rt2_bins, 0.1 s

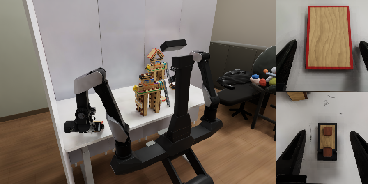R 459 -383 59, 70 -11 -70, -16 -99 0, 62. L 203 416 17, 68 -40 -61, -52 -86 -1, 94. Camera -638 602 613, 79 -45 -41, -49 -87 0

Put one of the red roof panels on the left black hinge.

0 128 128 128 128 128 128 91 128 128 128 128 128 128 116
